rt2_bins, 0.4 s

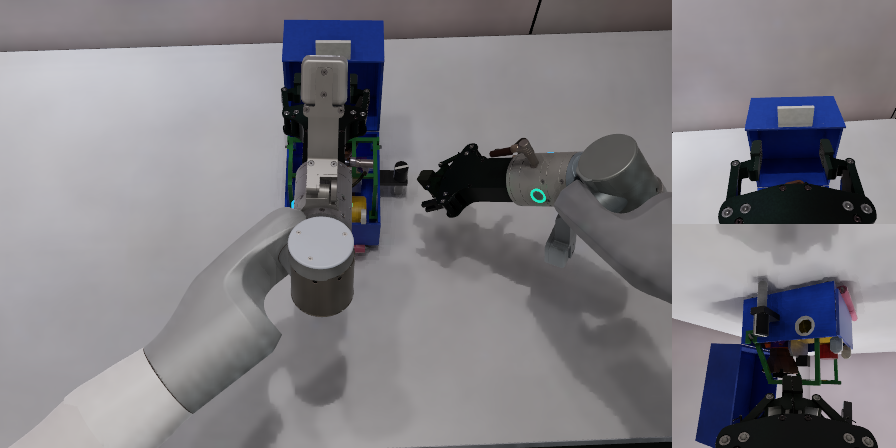R 619 -177 125, 41 65 -64, -84 54 0, 0. L 684 -62 235, 97 -9 -24, -10 -100 -1, 54. Camera 114 -25 1039, 45 -4 -89, -9 -100 0

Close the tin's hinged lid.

0 128 128 128 128 128 128 255 146 121 137 126 117 127 51
